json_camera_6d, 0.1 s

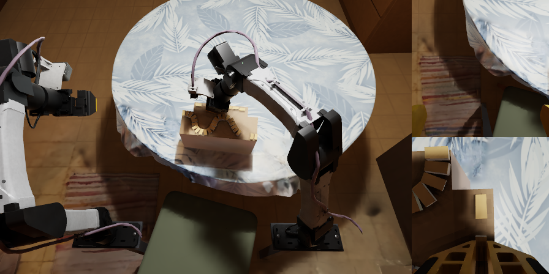R 13 -105 822, -39 26 88, 14 -93 34, 8. L -357 -82 669, 5 1 100, 100 -2 -5, 93. Camera 841, -2 -49 -87
{"right": {"position": [0.013, -0.105, 0.822], "rotation": [-0.911, -0.251, -0.327, 0.137, -0.932, 0.335], "gripper": 0.008}, "left": {"position": [-0.357, -0.082, 0.669], "rotation": [-0.020, -1.000, 0.012, 0.998, -0.020, -0.051], "gripper": 0.093}}

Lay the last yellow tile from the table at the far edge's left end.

{"right": {"position": [0.003, -0.111, 0.809], "rotation": [-0.898, -0.242, -0.367, 0.124, -0.941, 0.316], "gripper": 0.004}, "left": {"position": [-0.356, -0.082, 0.669], "rotation": [-0.019, -1.000, 0.012, 0.998, -0.020, -0.052], "gripper": 0.094}}
